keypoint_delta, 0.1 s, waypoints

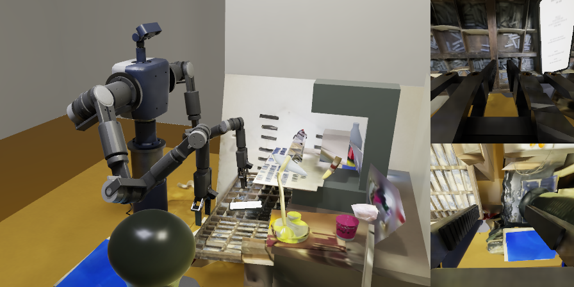R -43 764 1282, 0 100 -2, -37 -2 -93, 75. L 149 922 1895, 8 99 -6, -35 -2 -93, 19. Camera 747, 0 34 94, 100 0 0

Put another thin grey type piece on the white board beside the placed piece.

R500500500 L472534531498500501499499510
